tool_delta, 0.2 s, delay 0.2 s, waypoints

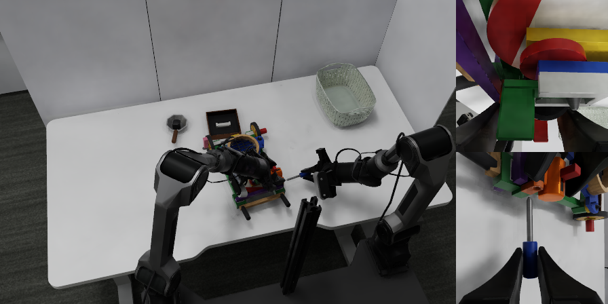R 235 1167 759, -65 65 40, -27 -69 67, 13. L 142 1158 753, 67 70 26, -37 1 93, 52. Camera 1231, 0 81 58, 100 0 0

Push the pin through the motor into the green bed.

R498504497496502500487 L500500500501500501499
